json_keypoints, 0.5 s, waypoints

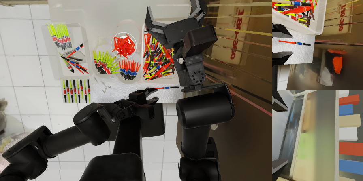R 461 -221 279, 96 15 -24, 15 -99 0, 107. L 142 -177 63, 3 -77 -64, -100 -3 0, 34. Camera 344 -122 699, -26 4 -96, -13 -99 0
{"right": {"points": [345.9, -238.2, 308.4, 451.6, -158.1, 279.7, 470.5, -283.3, 279.2]}, "left": {"points": [138.6, -84.8, 139.6, 114.8, -178.3, 63.2, 168.9, -176.4, 63.3]}}

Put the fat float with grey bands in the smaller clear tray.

{"left": {"points": [143.0, -100.8, 128.4, 123.4, -193.7, 51.6, 169.3, -192.1, 51.6]}}
